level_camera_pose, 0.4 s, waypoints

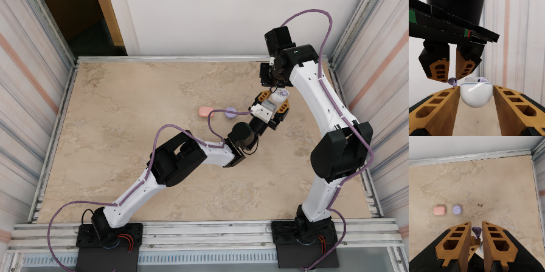R 221 715 615, 4 87 49, 100 0 -9, 15. L 239 738 562, 58 -35 73, 78 -1 -63, 49. Camera 950, 0 87 50, 100 -1 0
R555679404504587549600500491015 L560684390558465573578499437049

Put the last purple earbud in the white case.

R558676401506587549599498490011 L559685391557465575579499439006
